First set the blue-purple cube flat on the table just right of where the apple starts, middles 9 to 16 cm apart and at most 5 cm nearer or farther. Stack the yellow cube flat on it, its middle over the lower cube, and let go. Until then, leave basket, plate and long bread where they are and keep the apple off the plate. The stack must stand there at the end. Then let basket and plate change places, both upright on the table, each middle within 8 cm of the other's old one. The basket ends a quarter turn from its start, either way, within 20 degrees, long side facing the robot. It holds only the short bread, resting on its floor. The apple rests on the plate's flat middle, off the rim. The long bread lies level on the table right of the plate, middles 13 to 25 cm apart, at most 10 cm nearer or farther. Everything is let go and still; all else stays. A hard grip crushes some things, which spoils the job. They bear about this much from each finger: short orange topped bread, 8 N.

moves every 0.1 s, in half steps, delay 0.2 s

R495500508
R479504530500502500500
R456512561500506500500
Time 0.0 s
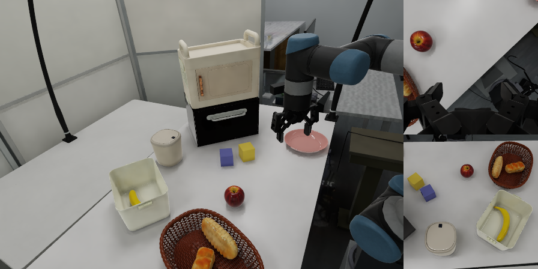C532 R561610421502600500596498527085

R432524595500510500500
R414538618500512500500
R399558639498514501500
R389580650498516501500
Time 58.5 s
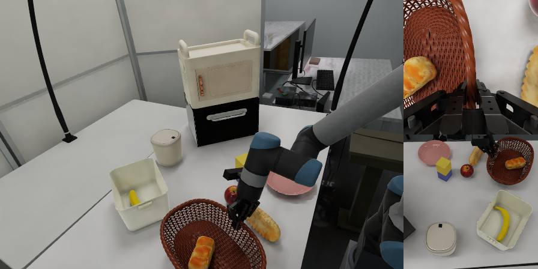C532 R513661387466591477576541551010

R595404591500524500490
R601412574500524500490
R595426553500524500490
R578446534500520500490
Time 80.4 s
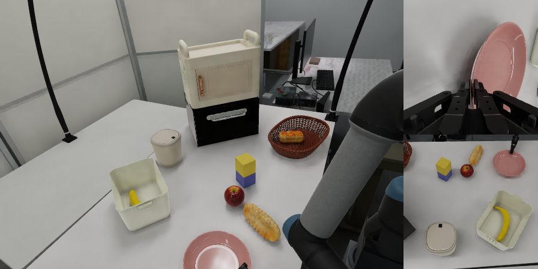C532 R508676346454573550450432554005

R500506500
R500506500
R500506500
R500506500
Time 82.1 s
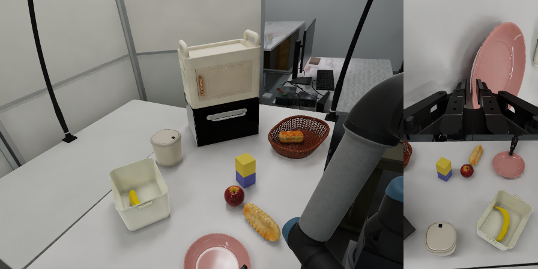C532 R508678346454573550450432554019

R517476482
R516480485
R512488493
R506496498
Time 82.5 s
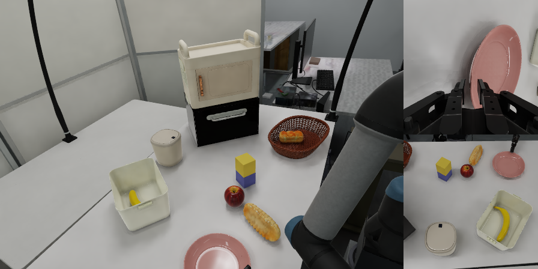C532 R511674342454573550451432554019

R504500500
R504500500
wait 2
R505488497500500500540
R507478493500500500540
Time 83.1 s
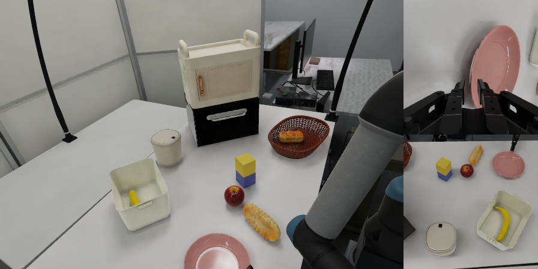C532 R511673342454573550451432554019

R509468492500500500540
R509468492500500500540
R504476495500500500540
R502488496500500500530
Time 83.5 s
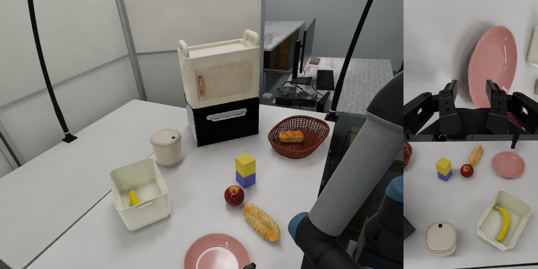C532 R513669341454573550450432554055

R499496498500500500518
R499498498500500500507
hold
hold
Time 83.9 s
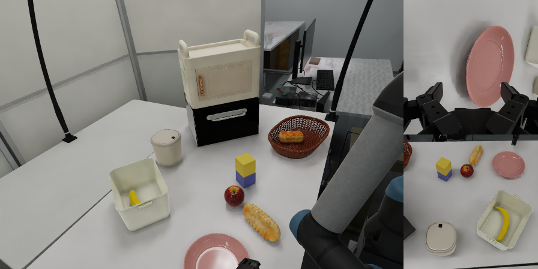C532 R513668341455573551450432554085

R493496511496506500500
R485492547486522500500
R476484598471548499500
R477476644460572500500
R487464671452588502500
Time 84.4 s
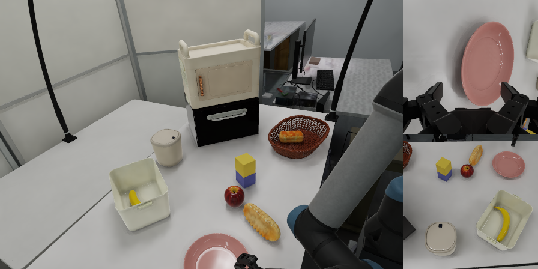C532 R511666348461578550457437565085

R505456681448598504500
R526448673450600508500
R539448648457594506500
R541454614465576505500
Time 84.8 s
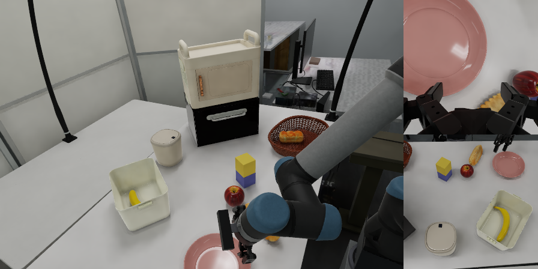C532 R512659380487591538507462592085

R528468570479550504500
R513484532490524504500
R503496508498506501500
hold
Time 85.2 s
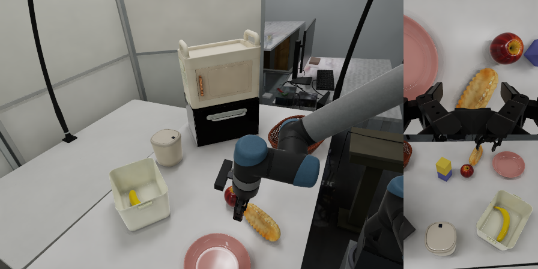C532 R517653395496596527541477588085

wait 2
R495508518494512502500
R483526560483540503500
R474546613470574505500
R473558649461594506500
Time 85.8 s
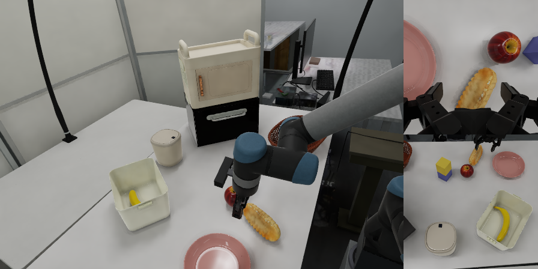C532 R516654398497597523548481585085

R483558650462592507500
R493542613473568505500
R500522557488532503500
R500506514497508499500
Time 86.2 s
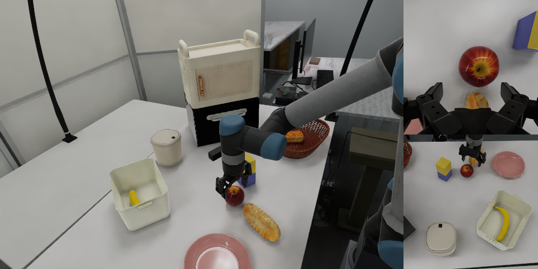C532 R513664424500600501587499549085

hold
hold
hold
hold
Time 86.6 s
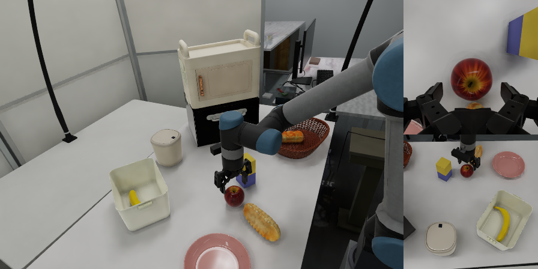C532 R513664426500600500589500546085

R500512500
R500520500
R502524499
R502522499
R502520499
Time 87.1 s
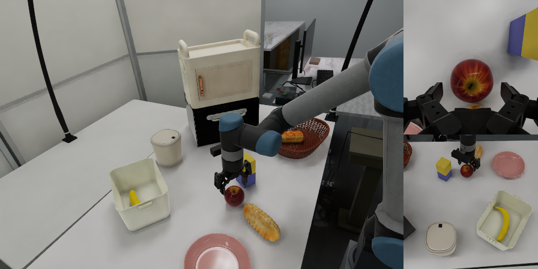C532 R512667426500600500589500546085

R502520499
R502518499
R503518498
R502516499
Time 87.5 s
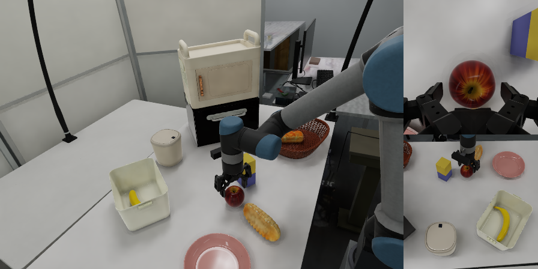C532 R512670426500600500589500546085

R503514498
R502512499
R502512499
R502512499
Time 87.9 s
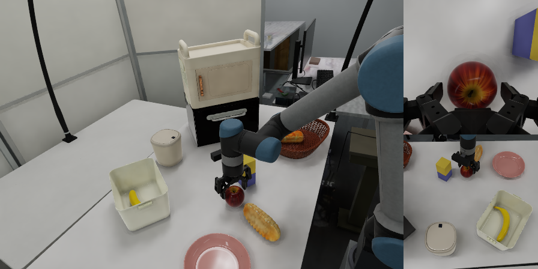C532 R513672426500600500589500546085

R503510498
R503508498
R502508499
R502510499
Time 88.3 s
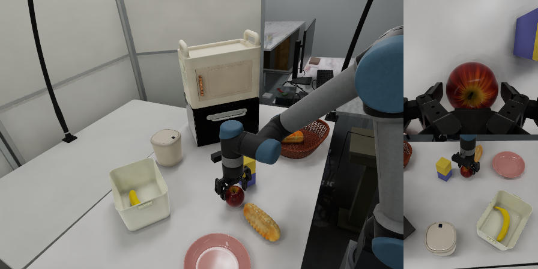C532 R513673426500600500589500546085

R502510499
R503508498
R502508499
R502508499
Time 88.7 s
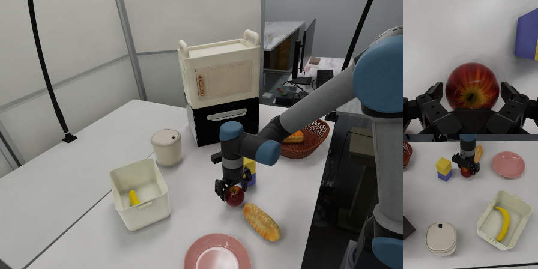C532 R512674426500600500589500546085

R502510499
R502508499
R502508499
R502506499
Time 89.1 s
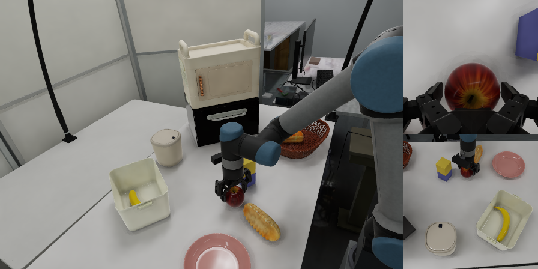C532 R512675426500600500589500546085

R503506498
R502504496
R501504497
R502502499
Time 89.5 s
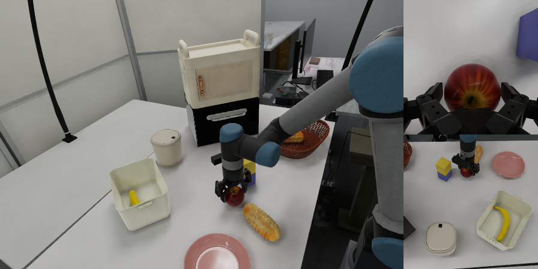C532 R513676426500600500589500546085

hold
hold
R500500500500500500460
R500500500500500500460
R500500500500500500460
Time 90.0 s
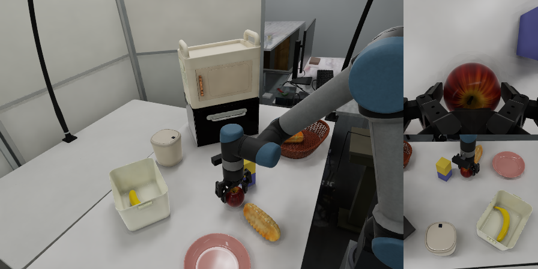C532 R513676425500600500589500546083

R502498499500500500460
R500498500500500500460
R502500499500500500460
R500500500500500500460
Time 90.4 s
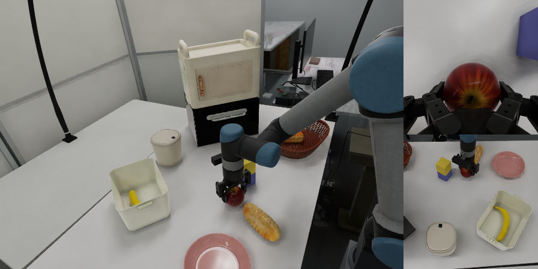C532 R513676425500600500589500546074

hold
R500488500
R500476500
R500466500
R498464501
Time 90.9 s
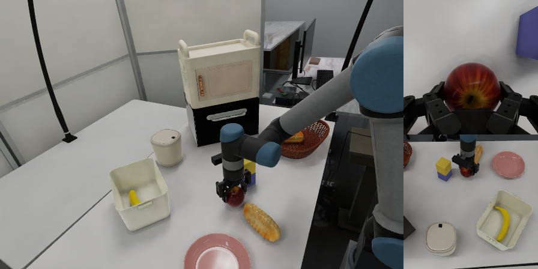C532 R513674425500600500589500546073

R498462501
R497462502
R498462501
R497474502
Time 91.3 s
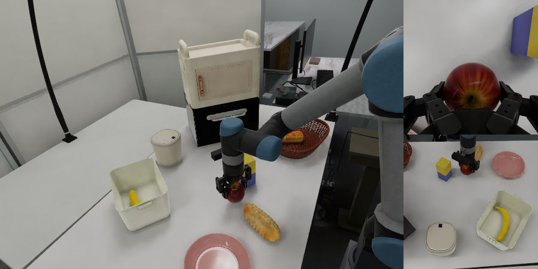C532 R513669425500600500589500546073

R498484501
R497494502
R498496501
R498496501
